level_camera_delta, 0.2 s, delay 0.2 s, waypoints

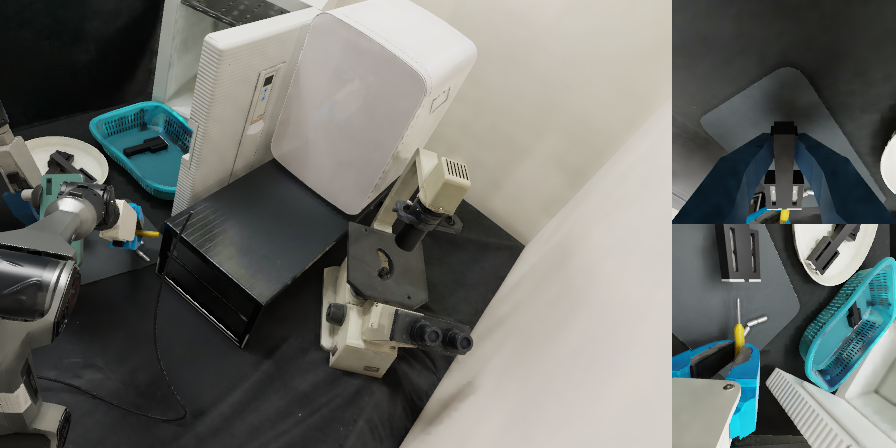R -132 824 691, 9 83 56, -14 -54 83, 11. L -311 827 672, 36 91 -19, -12 25 96, 15. Camera 879, 25 67 70, 94 -35 0

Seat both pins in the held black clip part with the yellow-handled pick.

R488498487501500500496 L499468543509493494496
